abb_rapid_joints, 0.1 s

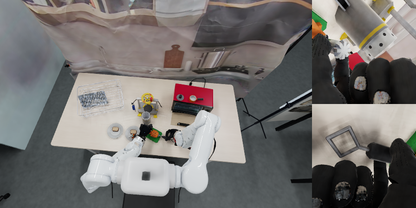R joints 10 -73 -82 -111 66 -2 -44, 312 -113 27, -33 76 -56, -74 17 65, 16, tips 0 -140 190, 5 -167 184, -4 -127 90, 6 -125 86, 10 -127 69. L joints 100 -64 -47 -102 117 22 2, 376 35 70, 45 -11 -89, 84 -29 46, 15, tips -18 146 188, -15 162 177, -11 134 94, -1 132 79, 10 126 67. Camera -47 -36 1305, 46 2 -89, 7 -100 1
T_ROB_R: MoveAbsJ [9.7,-72.8,-82.2,-110.9,66.4,-2.3,-44.5], vmax, fine, tool0;
T_ROB_R: g_MoveTo 16.3;
T_ROB_R: Set_thumb [0.1,-140.1,190.4];
T_ROB_R: Set_index [5.2,-166.9,183.9];
T_ROB_R: Set_middle [-3.9,-127.0,90.1];
T_ROB_R: Set_ring [6.4,-125.3,85.8];
T_ROB_R: Set_little [10.3,-126.5,69.1];
T_ROB_L: MoveAbsJ [100.3,-63.9,-47.4,-101.8,117.3,21.7,2.3], vmax, fine, tool0;
T_ROB_L: g_MoveTo 14.7;
T_ROB_L: Set_thumb [-18.4,145.8,187.6];
T_ROB_L: Set_index [-15.3,162.4,177.2];
T_ROB_L: Set_middle [-11.0,134.0,94.5];
T_ROB_L: Set_ring [-1.4,131.9,79.5];
T_ROB_L: Set_little [9.9,125.7,67.1];

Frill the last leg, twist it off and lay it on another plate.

T_ROB_R: g_MoveTo 0.4;
T_ROB_R: Set_thumb [0.0,-140.3,190.3];
T_ROB_R: Set_index [4.7,-167.7,184.4];
T_ROB_R: Set_little [10.4,-126.5,69.2];
T_ROB_L: MoveAbsJ [100.0,-65.6,-47.7,-102.6,119.0,22.5,-1.5], vmax, fine, tool0;
T_ROB_L: g_MoveTo 0.0;
T_ROB_L: Set_thumb [-18.5,146.1,187.5];
T_ROB_L: Set_ring [-1.5,131.9,79.4];
